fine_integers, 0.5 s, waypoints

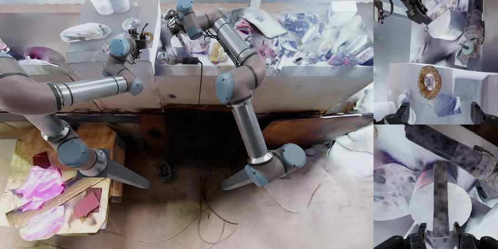R 792 36 161, 37 13 -92, -43 90 -5, 41. L 628 260 242, 74 -4 -68, -68 -4 -74, 88. Camera -203 -17 1087, 37 0 -93, 1 -100 0
79223,3631,16103,-6234,26732,594,4144,62841,26032,24215,-17666,17281,-8180,8753

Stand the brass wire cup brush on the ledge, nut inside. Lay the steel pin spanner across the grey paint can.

75462,2416,25632,-6234,26734,593,8729,62851,26023,24204,-17667,17280,-8179,8760
